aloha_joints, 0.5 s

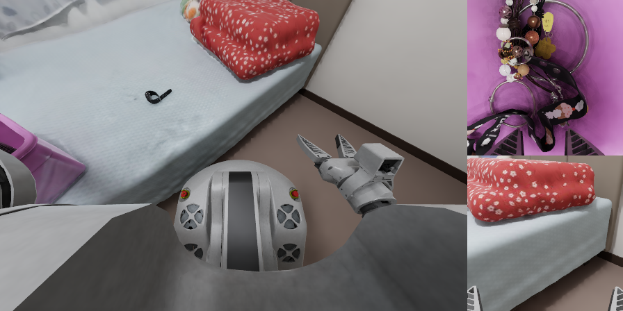R joints -148 6 8 -168 6 0 7, 287 -258 121, 94 0 -34, 0 -100 1, 119. L joints -60 49 -111 -42 -17 -54 37, 249 856 38, 14 26 -96, -89 46 0, 38. Base. Head 0 62. Camera 35 25 482, 46 0 -89, 0 -100 0
[-1.048, 0.852, -1.936, -0.731, -0.303, -0.936, 0.650, 0.32, -2.587, 0.100, 0.145, -2.937, 0.113, 0.000, 0.128, 0.99, 0.000, 0.000, 0.000, 0.000, 1.089]

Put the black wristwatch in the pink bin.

[-1.162, 0.722, -1.832, -0.955, -0.197, -0.848, 0.769, 0.32, -2.587, 0.100, 0.145, -2.937, 0.113, 0.000, 0.128, 0.99, 0.000, 0.000, 0.001, 0.000, 1.089]
